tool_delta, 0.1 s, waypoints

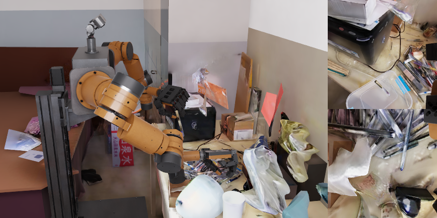R 321 928 1546, 14 98 -14, -91 18 38, 31, tips -98 -79 144, -92 -109 149, -67 -124 144, -37 -90 43, -19 -109 34. L 94 725 1864, 34 94 9, 93 -32 -20, 4, tips -101 84 139, -90 103 136, -48 93 126, -37 90 42, -18 109 36. Camera 984, 0 34 94, 100 0 0

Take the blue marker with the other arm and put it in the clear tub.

R503494507500500500499t500500500i500499500m499499500r500500500l500500500 L529448501477512515499t500500500i500500500m500500500r500500500l499501499
